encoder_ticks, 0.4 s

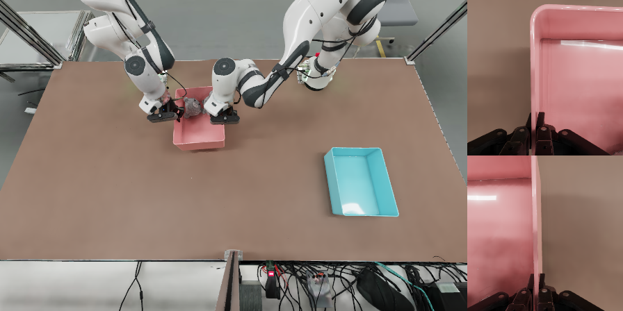R joints 24 -7 11 -154 11 150 21, 343 -277 133, -1 10 -100, 8 -99 -10, 3. L joints -36 31 -25 -102 14 134 -70, 361 -43 139, 0 -9 -100, 8 -99 9, 4. Camera 825 27 936, -33 -2 -94, 0 100 -2
2318,1964,2172,301,2174,3750,2290,3,1643,2398,1762,888,2205,3573,1247,4

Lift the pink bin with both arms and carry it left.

2319,1981,2183,316,2167,3752,2309,0,1656,2378,1763,855,2202,3586,1256,0
